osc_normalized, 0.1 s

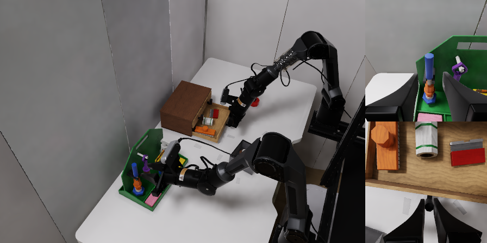R 355 -128 42, 30 7 -95, 22 -98 0, 13. L 483 328 174, 96 4 -29, 5 -100 0, 36. Camera 95 842 1046, 32 -63 -71, -89 -45 0

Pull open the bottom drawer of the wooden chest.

[0.002, 0.002, 0.000, 0.000, 0.000, 0.000, 1.00, 0.000, 0.000, 0.000, 0.000, 0.000, 0.000, 0.27]
